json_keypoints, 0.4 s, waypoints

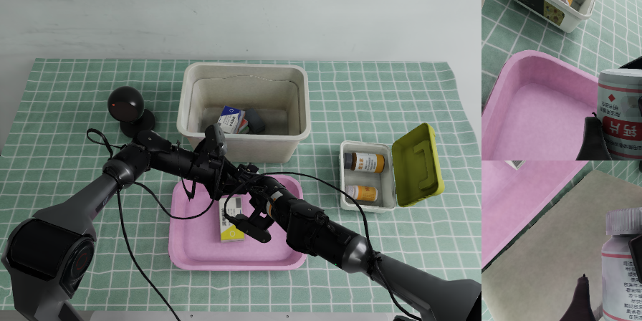R 321 -21 180, 69 38 -62, 20 72 67, 57. L 316 -3 165, -8 -86 -51, -89 -17 42, 35. Camera 5 -3 862, 46 0 -89, 0 -100 0
{"right": {"points": [238.2, -66.9, 253.8, 313.3, -49.1, 154.2, 328.8, 6.3, 205.7]}, "left": {"points": [325.2, 99.8, 226.7, 291.1, -7.5, 177.0, 340.0, 1.6, 154.0]}}

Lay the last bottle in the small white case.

{"right": {"points": [237.6, -67.0, 253.6, 316.0, -39.3, 163.7, 325.8, -4.0, 196.6]}, "left": {"points": [325.5, 100.1, 226.8, 293.8, -6.8, 175.9, 337.9, 1.5, 155.0]}}
